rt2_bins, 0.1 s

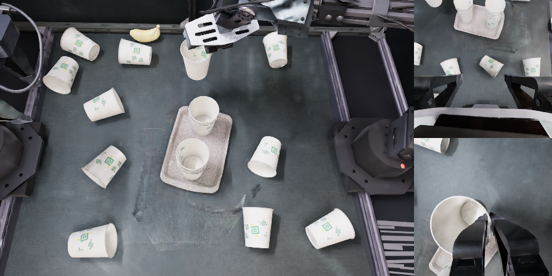R 207 -39 184, 35 24 -90, 38 -92 -10, 2. L 14 272 279, 0 -48 -88, -100 -2 1, 63. Camera -244 0 711, 40 -5 -92, -2 -100 5

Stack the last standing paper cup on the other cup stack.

0 118 126 130 128 128 137 255 128 128 128 128 128 128 0
